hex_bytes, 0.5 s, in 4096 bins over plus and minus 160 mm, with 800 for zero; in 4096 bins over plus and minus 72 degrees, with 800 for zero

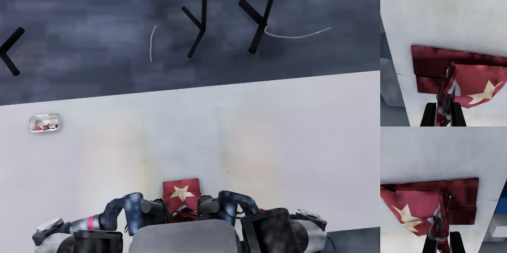R 17 1191 117, -31 95 7, -1 7 -100, 11. L -112 1192 103, 31 95 4, -25 4 97, 12. Camera 1305, -2 93 37, 100 2 0

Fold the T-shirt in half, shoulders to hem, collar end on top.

86A96D8C576381383575D8786B18ED8728157D876D
